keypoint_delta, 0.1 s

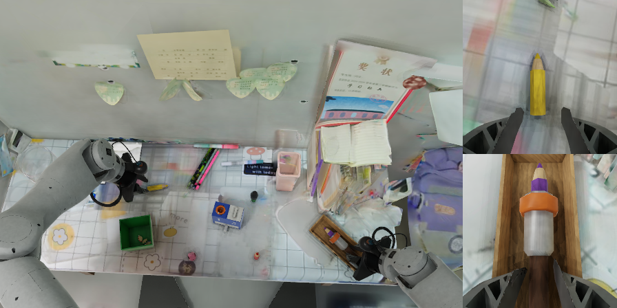R 337 1205 224, -35 87 34, 69 0 72, 29. L -275 1183 423, 34 94 5, 16 0 -99, 38. Camera 1227, -1 91 41, 100 1 0

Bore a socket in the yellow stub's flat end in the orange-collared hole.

R500500500497500497503500503 L503508501500500496498499505
